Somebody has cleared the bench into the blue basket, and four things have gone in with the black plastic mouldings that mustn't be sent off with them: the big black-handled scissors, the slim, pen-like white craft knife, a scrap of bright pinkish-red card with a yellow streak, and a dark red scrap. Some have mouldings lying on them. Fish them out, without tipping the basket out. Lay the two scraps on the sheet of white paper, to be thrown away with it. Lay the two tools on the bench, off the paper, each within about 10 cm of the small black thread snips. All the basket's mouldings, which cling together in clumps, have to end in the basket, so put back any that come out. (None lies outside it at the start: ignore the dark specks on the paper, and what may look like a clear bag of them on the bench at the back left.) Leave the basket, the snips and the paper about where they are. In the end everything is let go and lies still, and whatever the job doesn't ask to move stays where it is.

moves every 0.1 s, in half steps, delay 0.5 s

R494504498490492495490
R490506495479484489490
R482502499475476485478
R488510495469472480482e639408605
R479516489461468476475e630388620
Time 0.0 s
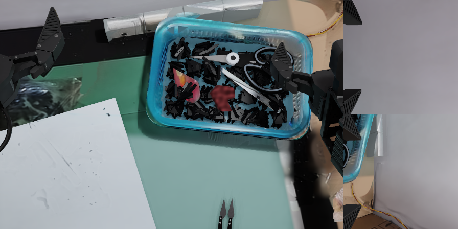C577 R561706333492558581599497512108e577699214 L445673338519525595598502480108e426705212

R477518485457466474483e603378629
R477520485455466472478e575374630
R479520487459468472484e542378624
R478518495465470474479
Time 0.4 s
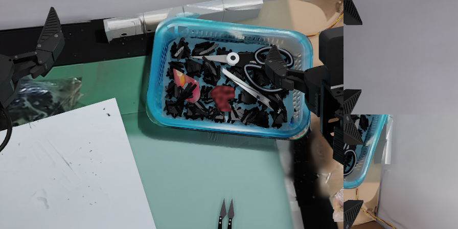C577 R555708331486569571597493525089e587692226 L445673338519525595598502480108e426705212

R466518492467472478486
R464516492469472480484
R462516492469470480489e466386588
R466514494473472479493
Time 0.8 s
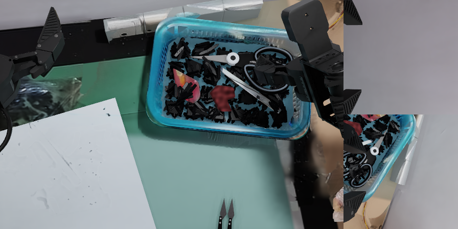C577 R548713327485588545586490549064e600673247 L445673338519525595598502480108e426705212

R466510496475474479500
R472510493479478483500e433414557
R480504501485484485500e442434539
R494500504494492490500
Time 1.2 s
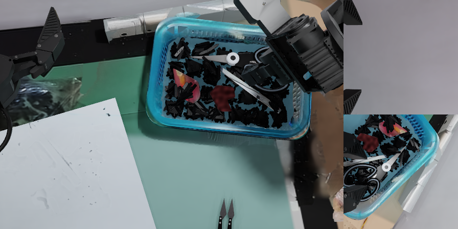C577 R539718323489598517573496569045e597653266 L445673338519525595598502480108e426705212

R500498504
R504500502
hold
hold
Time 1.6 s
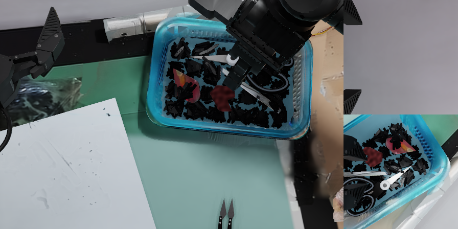C577 R532720321498600500561501579043e587637277 L445673338519525595598502480108e426705212

R498518504500500500478
R493536510500500500478
R488550507500500500483
R488556505500500500493e486502505
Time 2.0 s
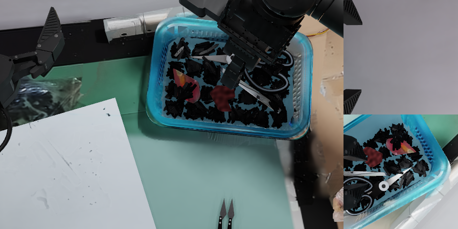C577 R532720322500600500560500580043e583635279 L445673338519525595598502480108e426705212

R494552500e490492504
R504540504
R502532504
R498530498
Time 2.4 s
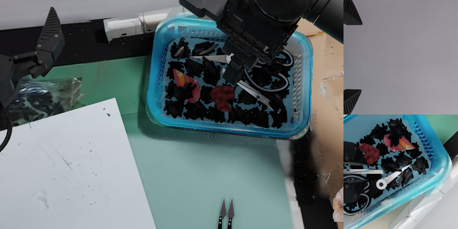C577 R531726324500600501560499580023e582636280 L445673338519525595598502480108e426705212

R498522496e496488502
R500514498e496480504
R506504504
R506502504
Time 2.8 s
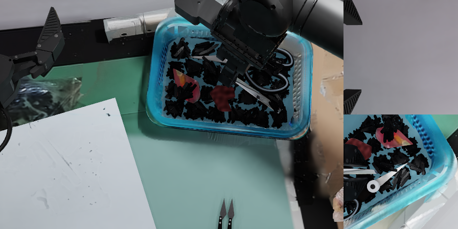C577 R530734325500600500560500580021e580636280 L445673338519525595598502480108e426705212

R504502504
R504502504
R504500504
R504500504
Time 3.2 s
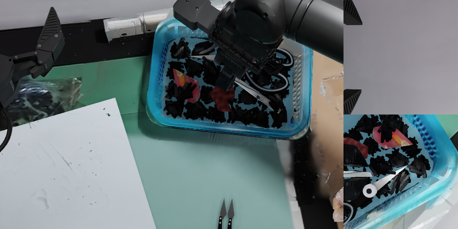C577 R530737323500600499560501580020e579636280 L445673338519525595598502480108e426705212

R504500504
R502500504
R502500504
R502500502
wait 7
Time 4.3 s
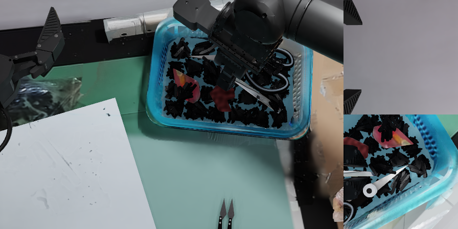C577 R530738324500600500560500580019e579636281 L445673338519525595598502480108e426705212

hold
R502500502500500500480
R502500502500500500480
R498500498498500502488
R494500492
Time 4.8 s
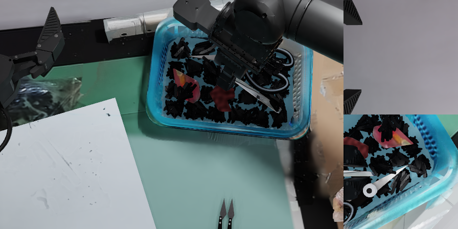C577 R530738324500600500560500580019e579636281 L445673338519525595598502480108e426705212

R496500494
R496500496
R496492496
R496482496
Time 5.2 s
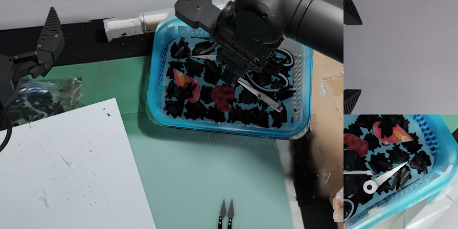C577 R531738325501600500560499580005e579635281 L445673338519525595598502480108e426705212

R498474498
R498472500
R496458498e502460502
R494442498e500446502
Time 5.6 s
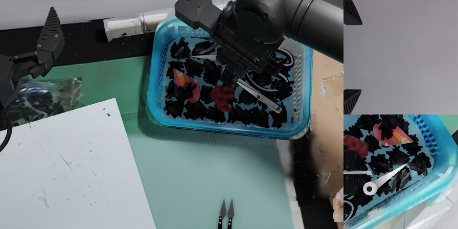C577 R530737324500600499560501580005e580635280 L445673338519525595598502480108e426705212

R500436506
R500440502
R500466502
R498486504
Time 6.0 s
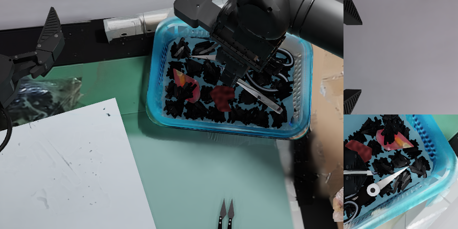C577 R529732322499600498560502580005e580631281 L445673338519525595598502480108e426705212

hold
hold
R490492466500510500496
R479486433500520500496
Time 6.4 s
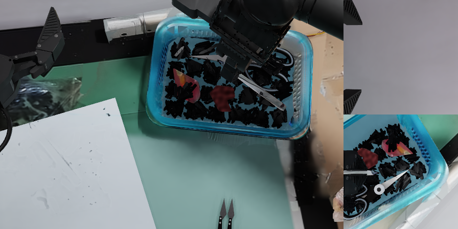C577 R529721322500600499560501580005e581625281 L445673338519525595598502480108e426705212

R474488417500532500496
R476488415500542498496
R482494415498544498496
R482498419500544500496
R480504421500544500496
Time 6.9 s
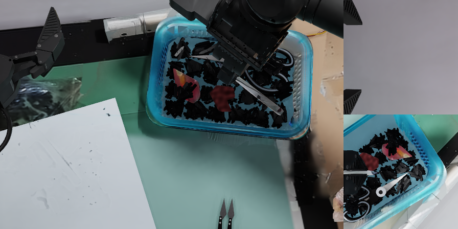C577 R526720316499600500566501575005e583623279 L445673338519525595598502480108e426705212

R478508421498544500496
R476524419498544500496
R476536417498544500496e510558494
R478570419496530500496e496576498
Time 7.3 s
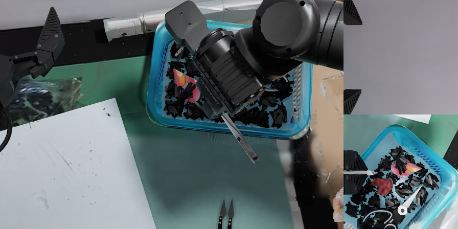C577 R521718300500600501587500549005e590623276 L445673338519525595598502480108e426705212

R474596429496518502496
R486590451496508502496
R494570468
R499544490
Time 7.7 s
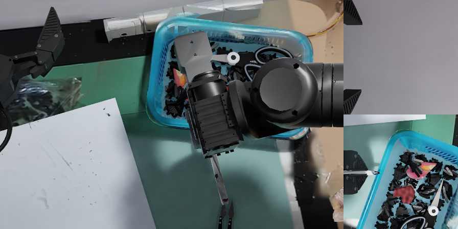C577 R517721285501600501599499517005e594629274 L445673338519525595598502480108e426705212

R498528494
R498514500500498500522
R498506500500498500522
R498502498500500500518
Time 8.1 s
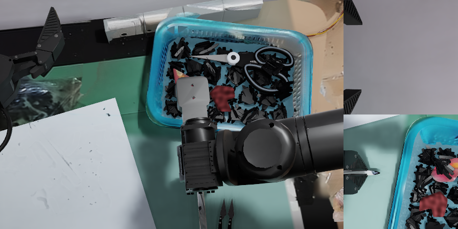C577 R514738276499600500600501509005e592640274 L445673338519525595598502480108e426705212

R496500498500500500507
hold
hold
hold
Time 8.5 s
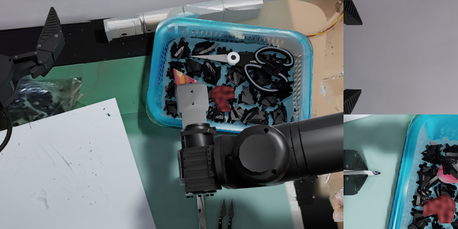C577 R514741276500600500600500509019e591642274 L445673338519525595598502480108e426705212

hold
R502466508
R505430516500498500500
R513410555502488502511
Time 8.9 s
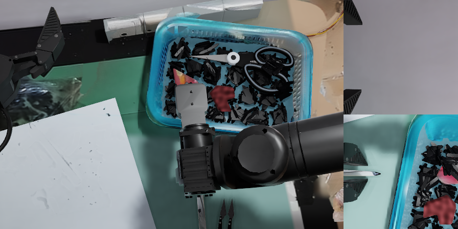C577 R513741275500600500600500509025e591641274 L445673338519525595598502480108e426705212

R522408581504478502511
R534428612506476502524
R536450622504472502519
R542476626502474500519
R538490624502476500511e471500515
R531504599502482498507e473514515
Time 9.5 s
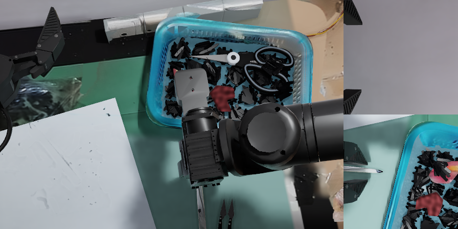C577 R516727282500600498598500519032e593634274 L445673338519525595598502480108e426705212

R519514567502490500500
R507510530
R502500510
hold
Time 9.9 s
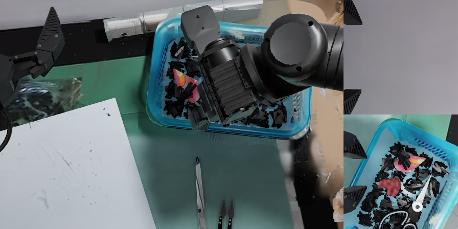C577 R524721306500600499592500540055e592626275 L445673338519525595598502480108e426705212

hold
hold
hold
R496528500
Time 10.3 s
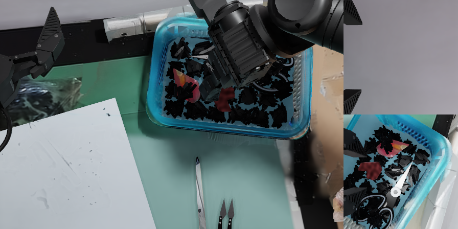C577 R527722314501600500590499544057e588629277 L445673338519525595598502480108e426705212

R496556500
R500564494
R502556494
R502544496
R502534498
R502522498
R502514498
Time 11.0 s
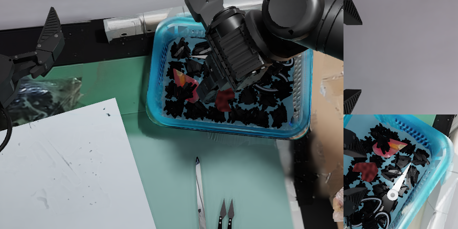C577 R526730314500600501590500544058e587632278 L445673338519525595598502480108e426705212

R502508500500500500460
R502504500500500500460
R502502500500500500460
R502502500498500500463
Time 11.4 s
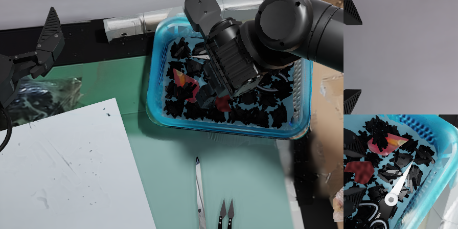C577 R526737314500600500590500544058e586636278 L445673338519525595598502480108e426705212

R502502500500500500463
R502502500500500500463
hold
R504502498
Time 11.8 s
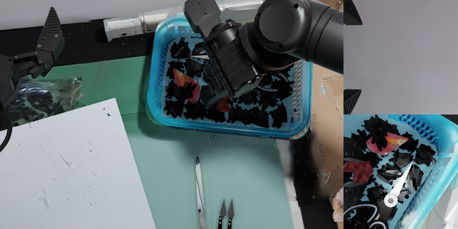C577 R526737314500600500590500544038e586636278 L445673338519525595598502480108e426705212

hold
hold
hold
hold
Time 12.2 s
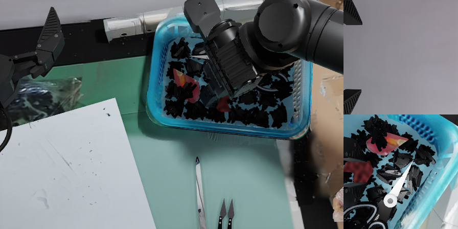C577 R526737314499600500590500545038e586636278 L445673338519525595598502480108e426705212

hold
R500464500
R500430500
R497412510
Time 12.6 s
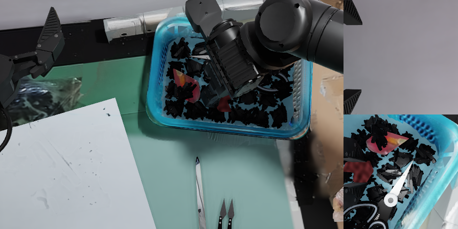C577 R526738314500600500590500544038e586635278 L445673338519525595598502480108e426705212

R495412510
R496446508
R497478510
R498494504
R498496504
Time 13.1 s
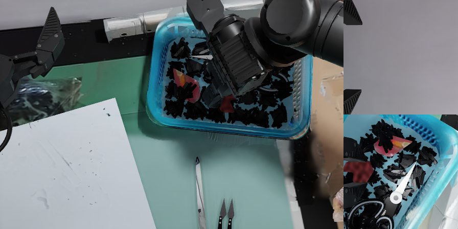C577 R527728313500600498590501544038e588632277 L445673338519525595598502480108e426705212

R498496504
R498496504
R498496502
R498496502
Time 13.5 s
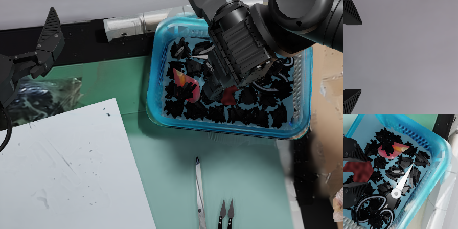C577 R527721314500600499590501544038e589628277 L445673338519525595598502480108e426705212

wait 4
R475494473
R451490448500502498490
R430498421
R419506412500502500490
R417514402
R417518400498500500490e463540514
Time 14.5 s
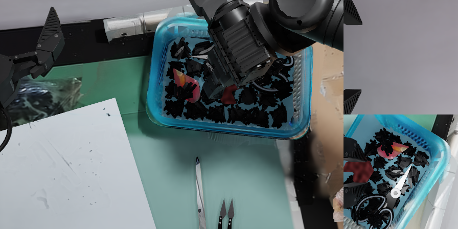C577 R525720313500600500590500543038e588628277 L445673338519525595598502480108e426705212

R415524402e451546514
R413528400496500502490
R417532404498502502490
R419536404
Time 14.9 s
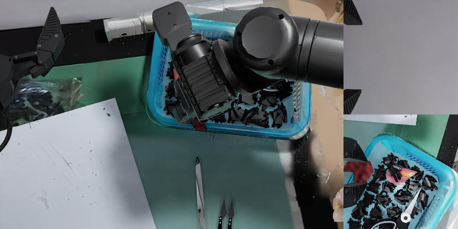C577 R510720297500600501591499541038e584630279 L445673338519525595598502480108e426705212

R423548404498500500490
R425556408
R446556429e428540496
R465554450e448532493
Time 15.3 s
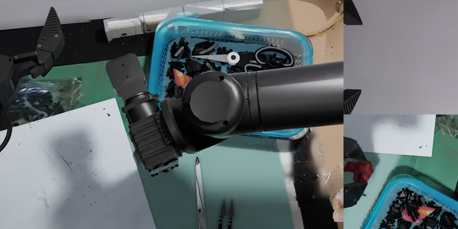C577 R493725279500600501592500538038e573638282 L445673338519525595598502480108e426705212

R485542479
R495530486
R500516496498500498519
R500508496498500498519
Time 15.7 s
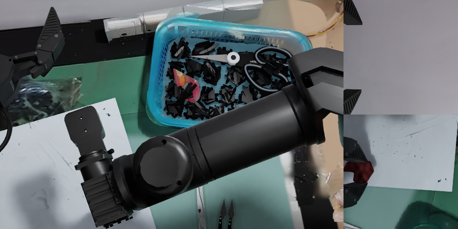C577 R478735262499600500593501538038e559647282 L445673338519525595598502480108e426705212

R498504496500500500516
R498502496500500500507
R500502496
R502502496
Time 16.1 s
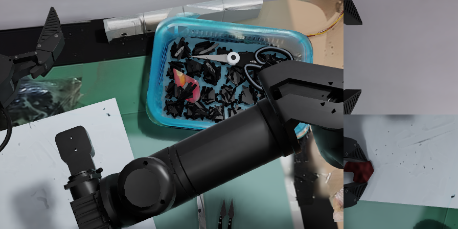C577 R476740260500600500593500538039e554651281 L445673338519525595598502480108e426705212

hold
hold
hold
hold
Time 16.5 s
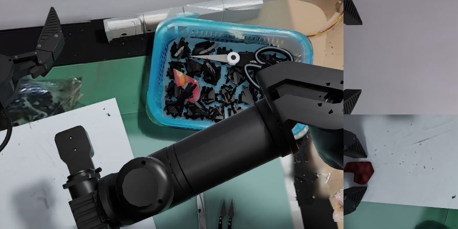C577 R476741260500600500593500538055e554650281 L445673338519525595598502480108e426705212

R509472514
R515442529500504500500
R527432569502512502500
R541436590502516502500
R553448605502518502500
R554456609502518502500
R556466611502520500500
R556470611502518502500
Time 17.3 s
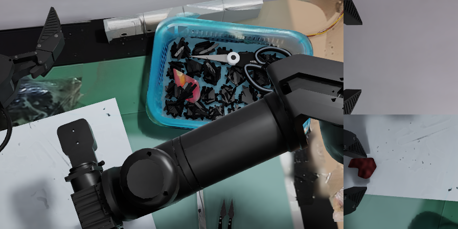C577 R479733264501600499593500536055e559646282 L445673338519525595598502480108e426705212

R558478611502518502500
R560482613502520500500
R556490609502518500500
R555496607502516502500
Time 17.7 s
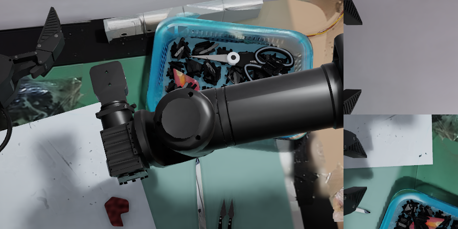C577 R491724285501600499597500524055e571639282 L445673338519525595598502480108e426705212

R544502582502512502500
R533504560502510500500e502512498
R513502529e498514498
R502500510
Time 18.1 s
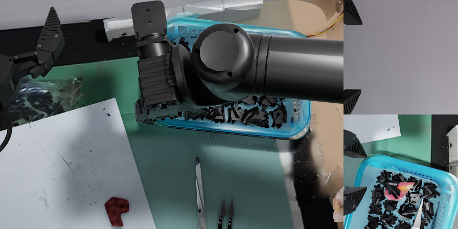C577 R502722306501600499599500513055e577635281 L445673338519525595598502480108e426705212

R498498500
hold
hold
R500498504
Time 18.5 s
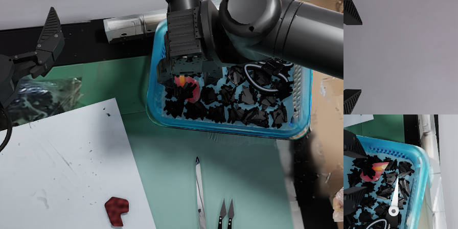C577 R509723318500600500600500506055e579635281 L445673338519525595598502480108e426705212

hold
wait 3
R498530500500504500500
R496558502500506500500
R498568494
